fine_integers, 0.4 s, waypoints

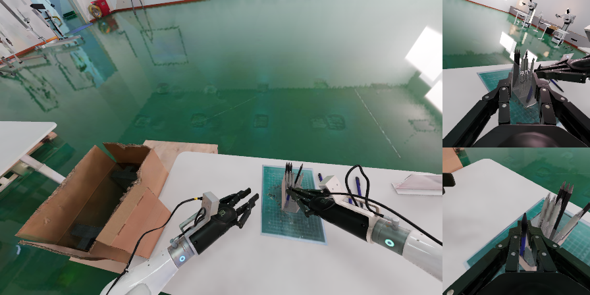R 526 -79 123, 52 71 -48, 78 -62 -8, 9. L 464 50 171, 80 -59 -12, -54 -78 31, 31. Camera 215 21 707, 61 26 -75, 25 -96 -12
52597,-7913,12315,-21292,-9603,-12043,897,46409,5012,17099,19523,-3133,15594,3116

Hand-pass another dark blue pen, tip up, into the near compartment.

51955,-8485,13079,-21281,-9674,-11998,3224,46551,5136,17194,19509,-3103,15575,3238
